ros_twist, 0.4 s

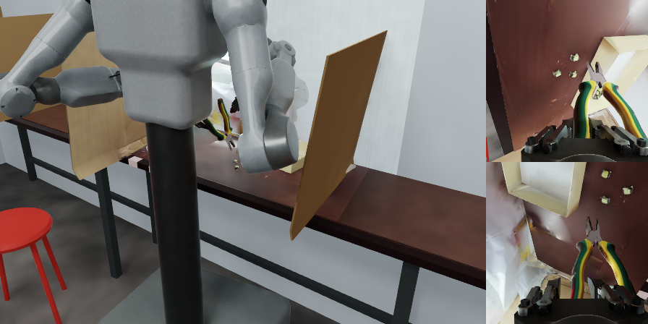R 300 -33 217, 43 66 -62, -87 12 -47, 39. L 245 37 160, 40 -73 -56, 86 8 51, 21. Camera -869 -678 604, 81 43 -40, 47 -89 0

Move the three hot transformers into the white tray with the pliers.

right_twist: {linear: {x: -0.002, y: 0.035, z: -0.004}, angular: {x: 0.08, y: 0.31, z: -0.12}}
right_gripper: {position: 0.037}
left_twist: {linear: {x: -0.007, y: -0.010, z: 0.002}, angular: {x: -0.11, y: 0.23, z: 0.05}}
left_gripper: {position: 0.000}
